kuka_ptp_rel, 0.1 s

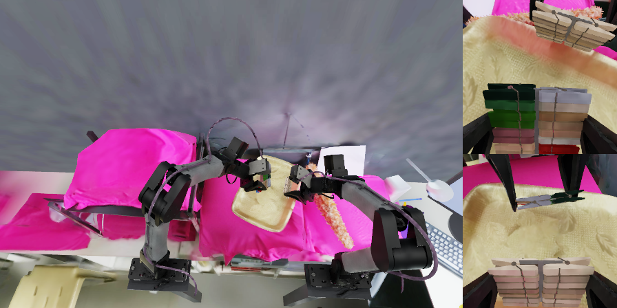R joints 6 83 43 -21 -49 -57, 287 -152 118, 23 79 -57, 96 -26 3, 64. L joints -36 114 76 -18 41 39, 316 -56 103, -4 -78 -63, -100 0 7, 64. Camera -143 35 959, 56 3 -83, 4 -100 -2

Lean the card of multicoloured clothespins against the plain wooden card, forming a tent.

R: PTP_REL {A1 0.77, A2 1.08, A3 -0.81, A4 2.55, A5 0.38, A6 0.91}
R: GRIP(53.4)
L: PTP_REL {A1 0.31, A2 1.28, A3 0.45, A4 0.12, A5 1.79, A6 2.62}
L: GRIP(57.0)
